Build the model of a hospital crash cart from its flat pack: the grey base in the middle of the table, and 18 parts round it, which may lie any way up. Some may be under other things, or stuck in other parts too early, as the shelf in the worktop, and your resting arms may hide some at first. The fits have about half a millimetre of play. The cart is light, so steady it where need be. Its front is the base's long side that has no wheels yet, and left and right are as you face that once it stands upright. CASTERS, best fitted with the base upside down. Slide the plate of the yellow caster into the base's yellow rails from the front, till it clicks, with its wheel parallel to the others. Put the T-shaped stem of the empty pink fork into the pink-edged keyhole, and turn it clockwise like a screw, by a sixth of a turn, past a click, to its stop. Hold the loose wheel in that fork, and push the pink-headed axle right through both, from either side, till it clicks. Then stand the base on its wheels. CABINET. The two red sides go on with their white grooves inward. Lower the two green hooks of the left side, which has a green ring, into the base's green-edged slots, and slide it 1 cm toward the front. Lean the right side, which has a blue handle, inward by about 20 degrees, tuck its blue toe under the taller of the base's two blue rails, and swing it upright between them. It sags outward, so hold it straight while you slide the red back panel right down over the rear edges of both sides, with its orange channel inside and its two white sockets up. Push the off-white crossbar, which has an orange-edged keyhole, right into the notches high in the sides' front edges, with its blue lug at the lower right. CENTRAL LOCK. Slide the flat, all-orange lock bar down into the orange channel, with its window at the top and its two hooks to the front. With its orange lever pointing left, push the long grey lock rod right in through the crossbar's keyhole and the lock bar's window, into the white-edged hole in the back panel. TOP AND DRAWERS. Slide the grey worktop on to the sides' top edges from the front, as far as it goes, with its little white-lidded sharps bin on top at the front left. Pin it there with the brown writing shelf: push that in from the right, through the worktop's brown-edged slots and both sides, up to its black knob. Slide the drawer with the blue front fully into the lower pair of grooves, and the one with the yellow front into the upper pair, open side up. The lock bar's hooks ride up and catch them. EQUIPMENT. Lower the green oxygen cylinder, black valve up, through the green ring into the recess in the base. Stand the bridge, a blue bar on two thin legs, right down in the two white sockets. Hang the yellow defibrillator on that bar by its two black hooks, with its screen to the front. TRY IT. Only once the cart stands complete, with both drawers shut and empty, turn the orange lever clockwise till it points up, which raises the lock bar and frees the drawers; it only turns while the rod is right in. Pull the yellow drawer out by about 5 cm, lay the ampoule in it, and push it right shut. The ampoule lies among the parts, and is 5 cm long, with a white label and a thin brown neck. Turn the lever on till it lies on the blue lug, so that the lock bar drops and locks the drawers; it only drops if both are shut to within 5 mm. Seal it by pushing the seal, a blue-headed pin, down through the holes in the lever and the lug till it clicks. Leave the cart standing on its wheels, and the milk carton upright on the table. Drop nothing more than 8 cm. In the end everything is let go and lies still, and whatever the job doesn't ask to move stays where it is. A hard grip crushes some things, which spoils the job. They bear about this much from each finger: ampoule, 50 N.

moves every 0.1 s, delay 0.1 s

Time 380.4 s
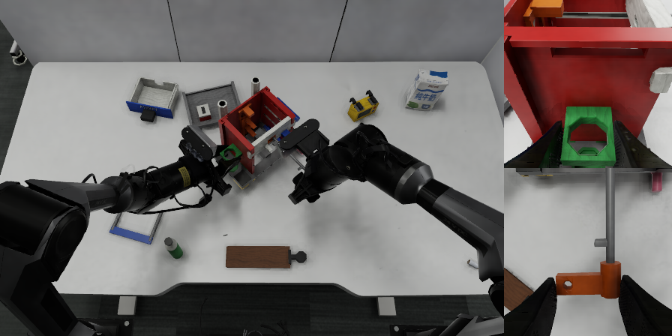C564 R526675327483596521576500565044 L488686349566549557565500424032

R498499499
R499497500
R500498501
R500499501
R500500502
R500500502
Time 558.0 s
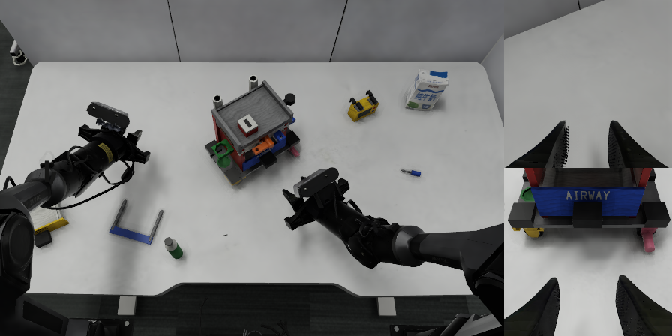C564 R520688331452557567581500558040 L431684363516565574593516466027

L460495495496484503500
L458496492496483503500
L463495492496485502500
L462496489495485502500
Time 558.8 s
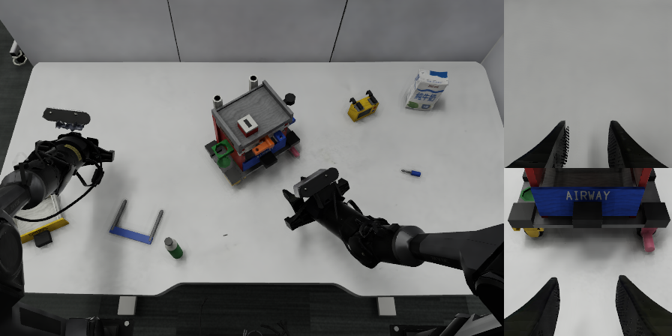C564 R520688331452557567581500558040 L409686357489574566598519494027

L473497483495487499500
L473497479493486498500
L473498474492484496500
L479496480494488497500
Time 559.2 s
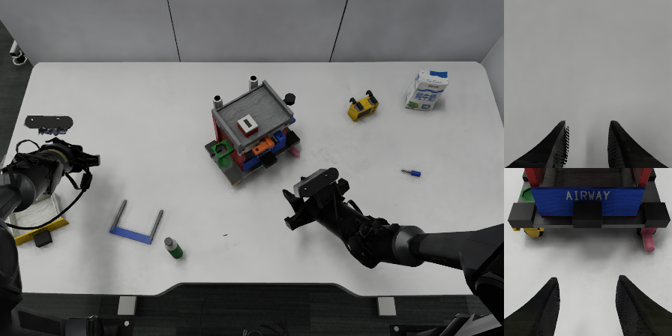C564 R520688331452557567581500558040 L399687350480581556598519509027

L481498476493487495500
L482498472492486494500
L484498466490484491500
L487499462489483489500
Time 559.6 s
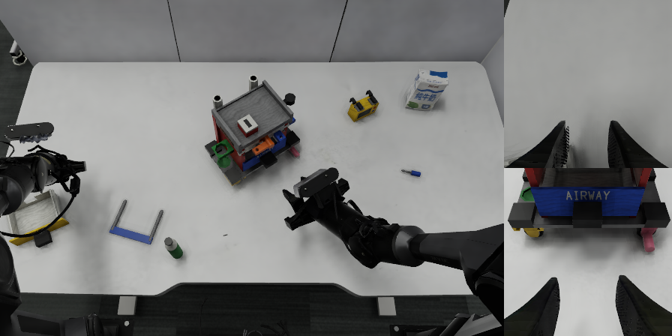C564 R520688331452557567581500558040 L393688341477587544596515522027

L494498464490485487500
L500497469492487488500
L502496477494490490500
L501501486496493493500
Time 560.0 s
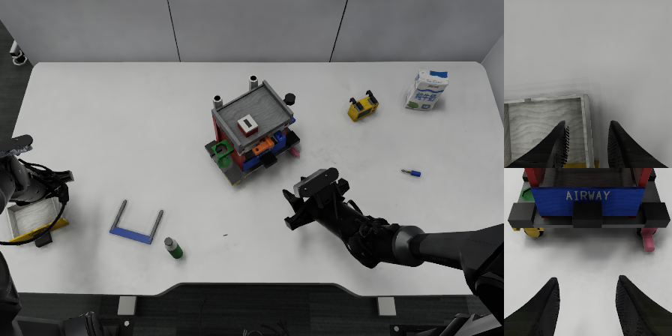C564 R520688331452557567581500558040 L391689329483594529593506536027

L500505493498495495500
L499507497499497496500
L499509498499498497500
L499510498499498497500
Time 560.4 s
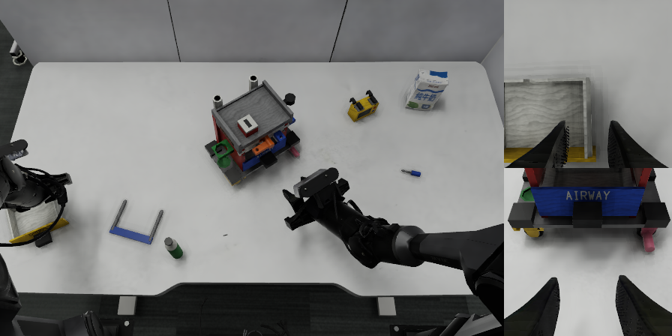C564 R520688331452557567581500558040 L391691327487596525591502541027

L499510498499498498500
L499510498500498498500
L499510498500498498500
L499507498
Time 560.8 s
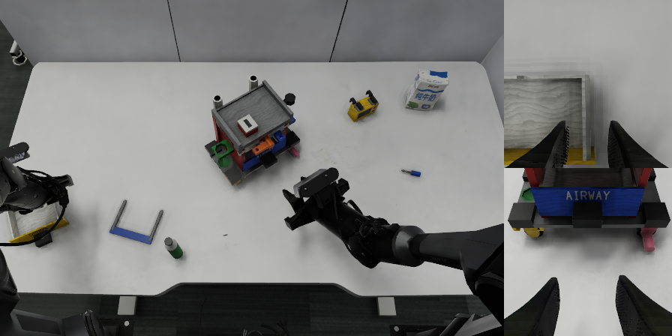C564 R520688331452557567581500558040 L391693326489596524591500542027

L499504499
L499502499
L499502499
L499502499
L499502499
L499502499
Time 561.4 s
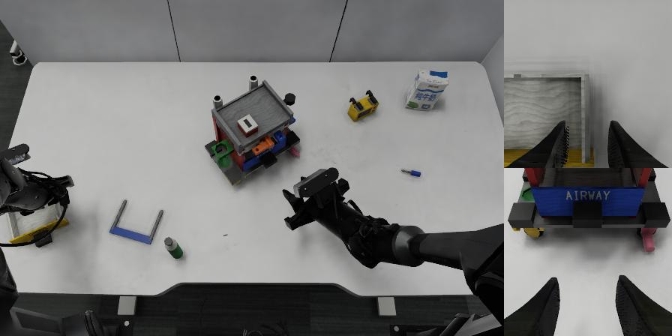C564 R520688331452557567581500558040 L391694326490597524590499543027

L499501499
hold
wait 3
L499508501
L499514503
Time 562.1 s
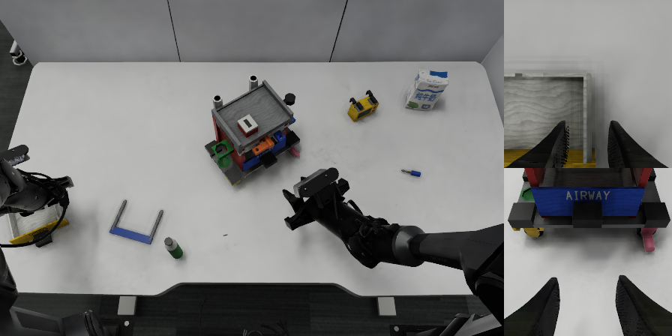C564 R520688331452557567581500558040 L391695326490597524590499543027

L499517503
L499512503
L499509503
L499508503499500500500
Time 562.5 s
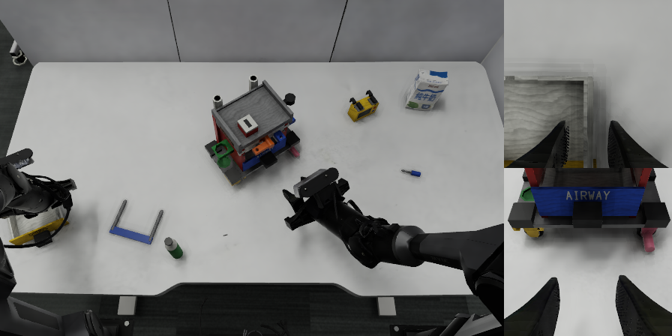C564 R520688331452557567581500558040 L391699327490597524590499544027

L499509502
L499509502
L499508504
L499508504
